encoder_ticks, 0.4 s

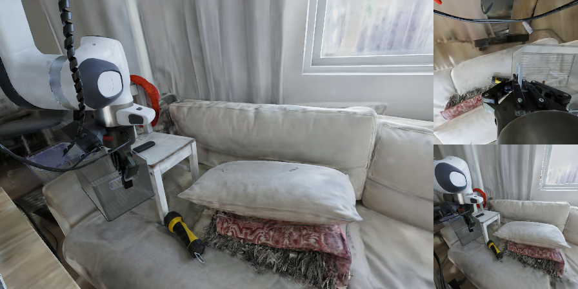R joints -30 25 21 -153 -40 168 37, 357 18 323, -10 4 -99, 13 99 3, 5. Camera 137 -480 655, 69 57 -45, 60 -80 -8
1709,2337,2290,310,1594,3956,2466,5

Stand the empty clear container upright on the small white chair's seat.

1510,2150,2538,271,1927,3837,2370,0
